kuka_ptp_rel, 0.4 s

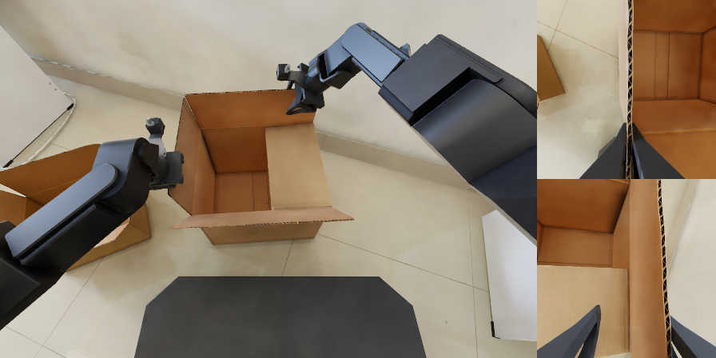R joints -62 6 50 -32 12 65 0, 717 -30 408, 17 56 -81, 96 8 26, 50. L joints 18 -39 -40 110 44 48 -74, 495 239 385, 32 -8 -95, 6 -99 11, 4. Torso joints 280. Base. Camera 219 26 863, 50 0 -87, 0 -100 0

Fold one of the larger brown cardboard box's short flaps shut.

R: PTP_REL {A1 -0.05, A2 0.30, A3 -0.29, A4 -0.58, A5 -0.14, A6 0.00, A7 0.51}
R: GRIP(0.0)
L: PTP_REL {A1 0.00, A2 0.00, A3 0.00, A4 -0.01, A5 0.00, A6 -0.17, A7 -0.03}
L: GRIP(0.0)
